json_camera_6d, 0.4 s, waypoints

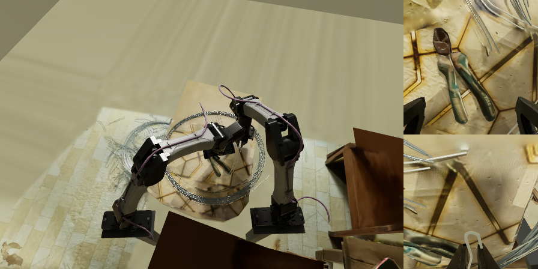R 181 49 1030, -1 70 71, 97 19 -18, 9. L 72 73 978, 5 24 97, 98 -21 0, 79. Camera 983, -2 -52 -85
{"right": {"position": [0.181, 0.049, 1.030], "rotation": [0.258, -0.687, 0.680, 0.966, 0.187, -0.178], "gripper": 0.009}, "left": {"position": [0.072, 0.073, 0.978], "rotation": [-0.201, -0.950, 0.240, 0.979, -0.206, 0.005], "gripper": 0.079}}

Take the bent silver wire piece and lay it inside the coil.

{"right": {"position": [0.196, 0.074, 1.053], "rotation": [0.254, -0.635, 0.729, 0.966, 0.203, -0.160], "gripper": 0.000}, "left": {"position": [0.060, 0.083, 0.986], "rotation": [-0.383, -0.832, 0.402, 0.924, -0.344, 0.168], "gripper": 0.082}}
